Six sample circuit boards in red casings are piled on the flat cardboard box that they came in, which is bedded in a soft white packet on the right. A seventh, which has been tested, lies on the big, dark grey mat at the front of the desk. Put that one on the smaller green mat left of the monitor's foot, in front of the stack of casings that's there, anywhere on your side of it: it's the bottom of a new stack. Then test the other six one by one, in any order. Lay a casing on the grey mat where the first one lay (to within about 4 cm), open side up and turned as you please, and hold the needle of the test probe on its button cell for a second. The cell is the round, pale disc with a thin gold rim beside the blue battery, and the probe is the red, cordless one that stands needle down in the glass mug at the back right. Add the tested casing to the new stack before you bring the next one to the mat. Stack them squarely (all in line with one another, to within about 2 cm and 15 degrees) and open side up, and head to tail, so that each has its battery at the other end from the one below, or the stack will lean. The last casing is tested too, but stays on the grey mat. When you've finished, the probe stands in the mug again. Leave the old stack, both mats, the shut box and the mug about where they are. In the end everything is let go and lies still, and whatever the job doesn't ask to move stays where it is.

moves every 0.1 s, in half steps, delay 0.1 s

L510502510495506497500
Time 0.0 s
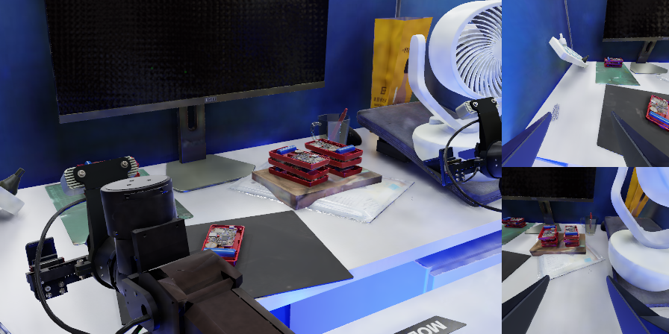C520 R586575470452528583586500550088 L451571389440521578580502561088

L519506523490510494500
L531502539483518493500
L538498547482520492500
L547500559476526489500
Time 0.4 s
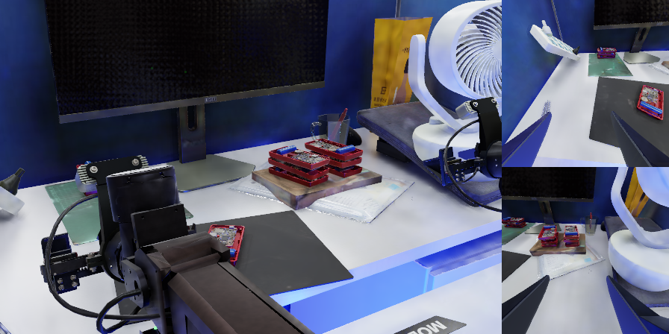C520 R586575470452528583586500550088 L457574395452535580587504550088

L552506567473530487500
L556510571470532488500
L560512572470534488500
L560516572469534489500
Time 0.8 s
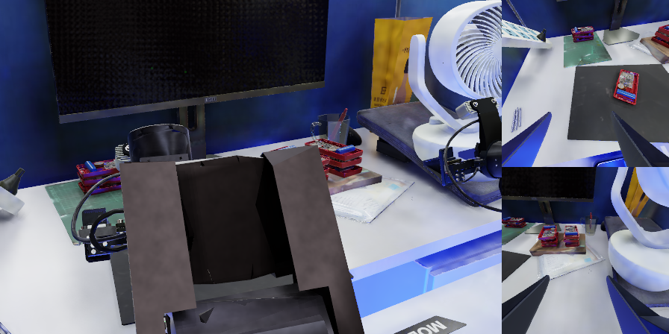C520 R586575470452528583586500550088 L468578408474557578596504529088

L560520572467534490500
L561526567466534492500
L558528563467534493500
L549526551472528496500
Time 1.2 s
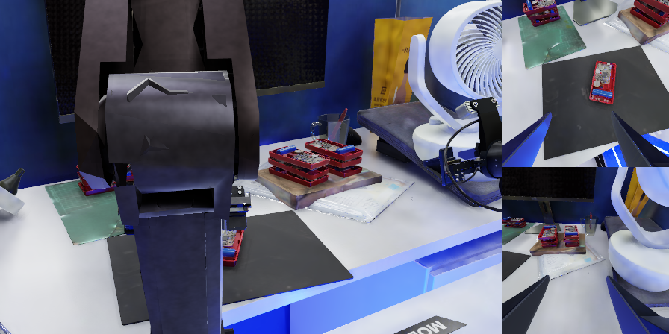C520 R586575470452528583586500550088 L480584421495575566600501507088

L541522542476524498500
L530516529482518499500
L524512523487514499500
L517508514488512500500
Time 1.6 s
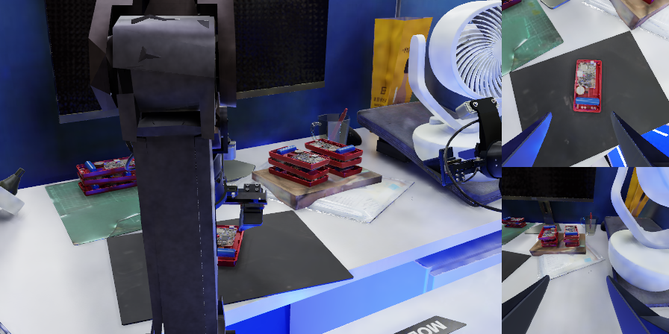C520 R586575470452528583586500550088 L486588428503583556600500495088

L512504511491510499500
L507500504496506500500
L503498502
hold
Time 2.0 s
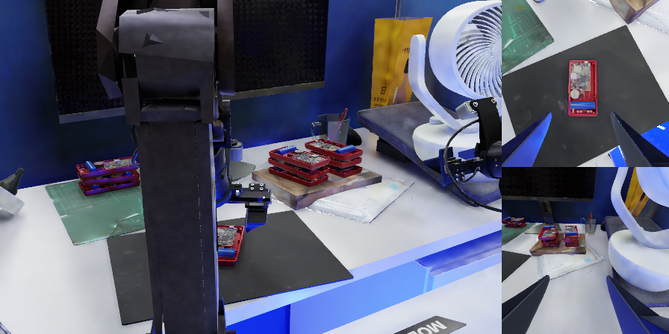C520 R586575470452528583586500550088 L487589429505585553600499491088

hold
hold
hold
hold
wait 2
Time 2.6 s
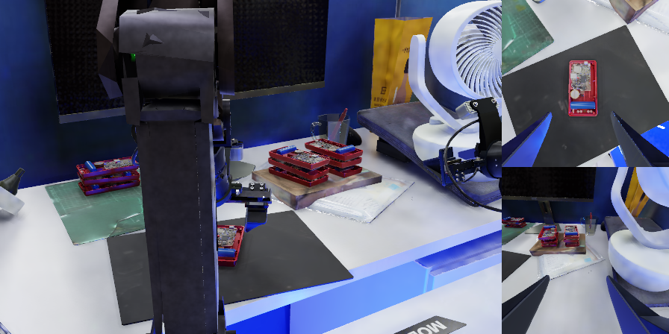C520 R586575470452528583586500550088 L487588430505585553600500491088

L502514513
L504530525503502499500
L505546540504502500492
L505550544505502499492
L504544537504500500494
